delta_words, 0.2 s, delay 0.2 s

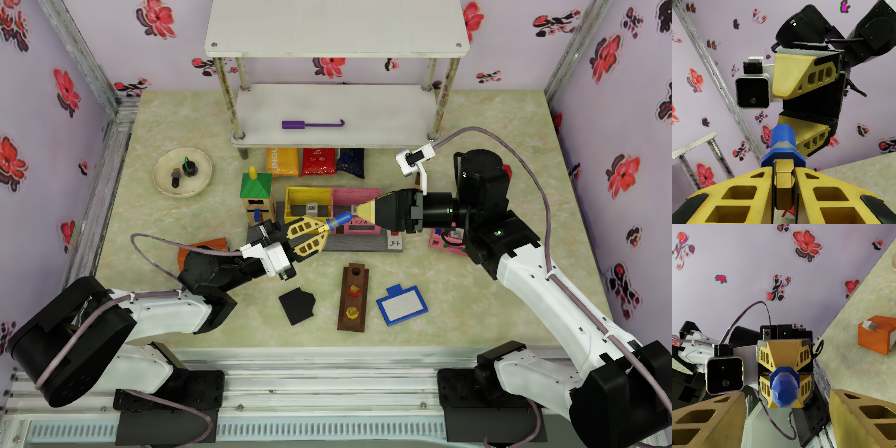R 49 639 385, -99 11 6, 12 81 57, 41. L -22 663 363, 90 -34 29, 42 47 -77, 10. Camera 952, 0 87 49, 100 0 0

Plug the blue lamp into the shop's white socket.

R left 17 down 3 near 6 tipnear 1 cw 1 close 1 L close 10
